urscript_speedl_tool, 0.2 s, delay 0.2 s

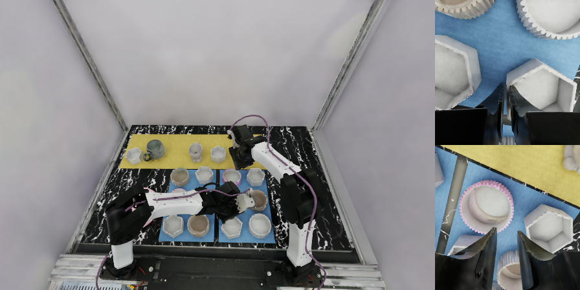R 87 773 527, -17 89 42, 92 0 38, 24. L 45 844 322, 56 82 12, 21 0 -98, 4. Camera 885, -2 76 65, 100 2 0

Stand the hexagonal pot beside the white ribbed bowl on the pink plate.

speedl(in_tool([0.000, 0.000, 0.000, 0.00, 0.00, 0.00]), a=5) # right
rq_move(181) # right
speedl(in_tool([0.145, 0.000, -0.195, 0.01, 0.12, 0.00]), a=5) # left
rq_move(255) # left
